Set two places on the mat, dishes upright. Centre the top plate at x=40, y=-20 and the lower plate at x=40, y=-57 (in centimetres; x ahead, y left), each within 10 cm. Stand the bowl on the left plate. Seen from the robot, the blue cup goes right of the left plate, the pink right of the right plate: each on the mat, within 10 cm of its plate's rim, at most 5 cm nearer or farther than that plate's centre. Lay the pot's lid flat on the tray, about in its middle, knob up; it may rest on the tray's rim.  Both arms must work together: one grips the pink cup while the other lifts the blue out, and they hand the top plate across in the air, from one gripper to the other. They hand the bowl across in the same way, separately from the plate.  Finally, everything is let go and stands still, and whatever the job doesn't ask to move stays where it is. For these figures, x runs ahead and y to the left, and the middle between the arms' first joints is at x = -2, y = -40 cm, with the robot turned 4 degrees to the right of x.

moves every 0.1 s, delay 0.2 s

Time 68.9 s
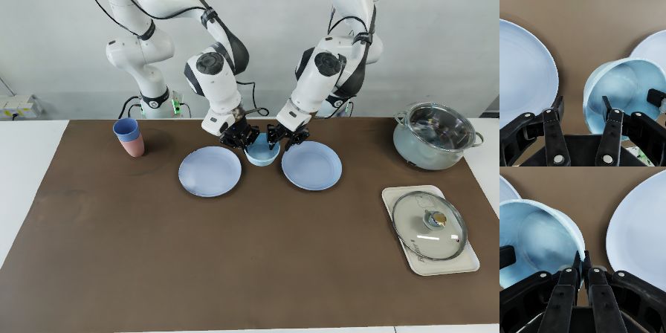C554 R499691406525597502404525490003e412588493 L526691409475597503404476489052e591587508

L498501498500500500460
L499502498500500500467
L499502499500500500483
L499501499500500501491
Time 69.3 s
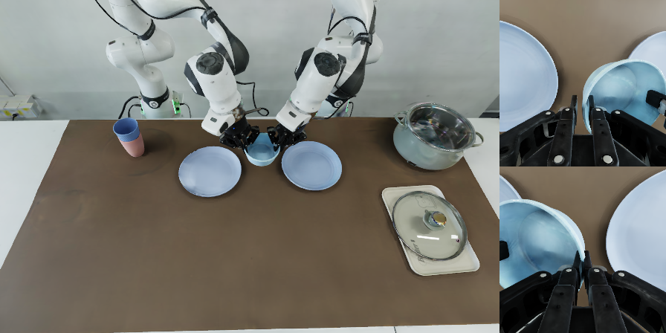C554 R499691406525597502404525490003e412588493 L526691408475597503404476489009e591587508

hold
hold
hold
hold
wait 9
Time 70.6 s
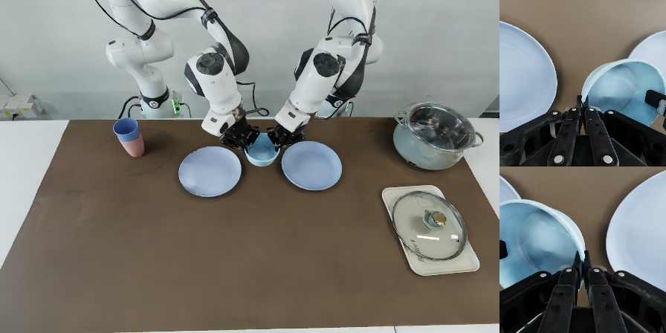C554 R499692406525597502404525490003e412588492 L525692408475597503404476489004e591587508

hold
R500499501500500500519
R500499501500500500519
R500499501500500500519
R500500501500500500507
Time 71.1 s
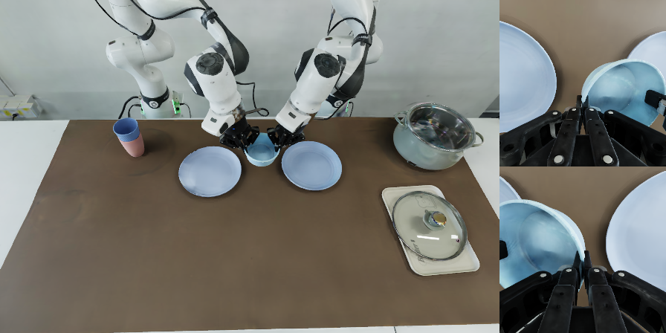C554 R499692406525597502404525490015e412588492 L525692408474597503404475489004e591587507

L498500503
L497499503
L497499503
L498499503
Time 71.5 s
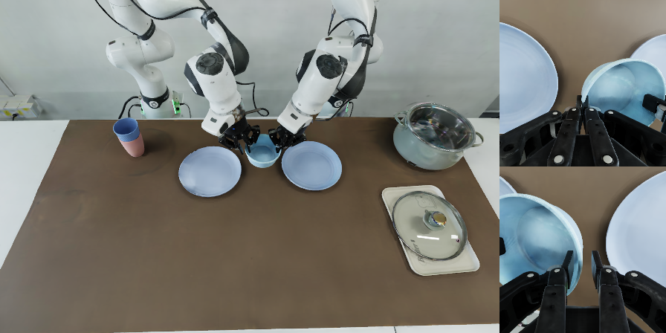C554 R499692406525597502404525490022e412588492 L526692407474597503404475488004e591587507

L498499503
L498499503
L498499503
R497490501 L498499503
R495480501 L498499503
R490467501500500500506 L502506502
R484456502500499500506 L506513502
R481453502499499500506 L509517502
